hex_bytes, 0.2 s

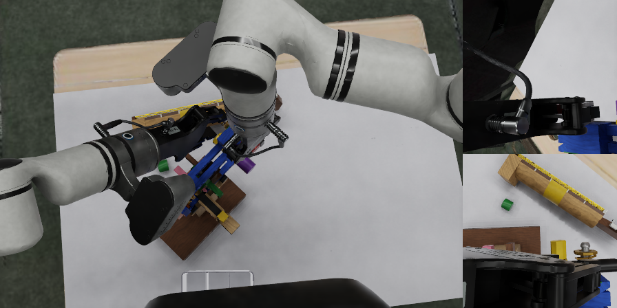R 31 742 158, 5 100 -5, 70 0 71, 18. L -27 723 183, 59 70 41, -48 71 -52, 31. Camera 1018, 0 98 19, 100 0 0

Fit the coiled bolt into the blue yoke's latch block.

800800800800800800FFF80581D6B77F07F778181C
